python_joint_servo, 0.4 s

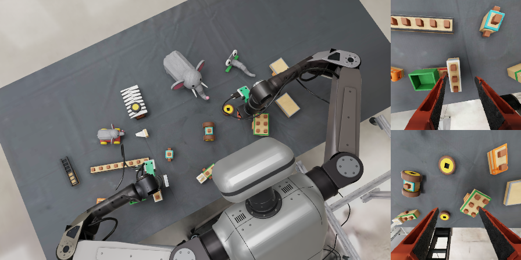R joints 32 135 -43 -11 -88 96, 312 -191 139, 0 5 -100, -8 -100 -5, 73. L joints -20 122 -31 27 89 -74, 260 260 99, 8 -2 -100, -29 -96 0, 50. Camera 151 139 1281, 18 -10 -98, -49 -87 0
right.servo_j([0.562, 2.350, -0.753, -0.187, -1.529, 1.673])
right.gripper.move(0.073)
left.servo_j([-0.356, 2.121, -0.538, 0.477, 1.546, -1.294])
left.gripper.move(0.050)

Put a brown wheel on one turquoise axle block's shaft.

right.servo_j([0.544, 2.398, -0.833, -0.214, -1.525, 1.681])
right.gripper.move(0.072)
left.servo_j([-0.389, 2.167, -0.536, 0.486, 1.545, -1.268])
left.gripper.move(0.051)
